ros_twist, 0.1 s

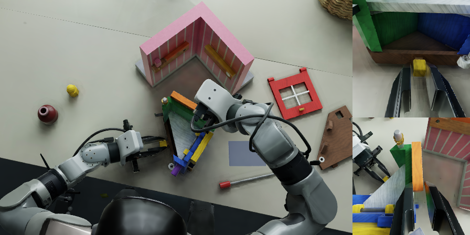R 307 -34 152, 23 67 -71, 94 -35 -2, 13. L 238 36 26, 41 -87 -26, -90 -43 2, 16. Camera 77 -32 936, 25 5 -97, 20 -98 0

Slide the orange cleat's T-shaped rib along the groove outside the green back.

right_twist: {linear: {x: -0.013, y: -0.035, z: 0.000}, angular: {x: 0.00, y: 0.00, z: 0.00}}
right_gripper: {position: 0.000}
left_twist: {linear: {x: 0.000, y: 0.000, z: 0.000}, angular: {x: 0.00, y: 0.00, z: 0.00}}
left_gripper: {position: 0.000}
